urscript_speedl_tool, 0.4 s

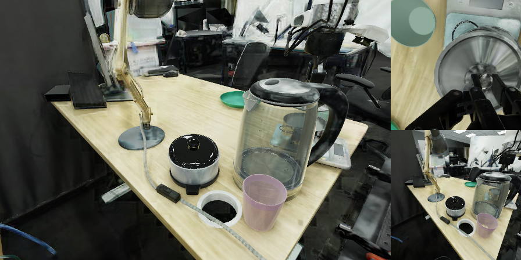R 308 201 526, 0 100 -1, -38 -1 -92, 22. Camera 349, -1 49 87, 100 2 0

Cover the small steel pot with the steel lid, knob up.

speedl(in_tool([0.011, 0.029, 0.058, 0.00, 0.00, 0.00]), a=5)
rq_move(254)
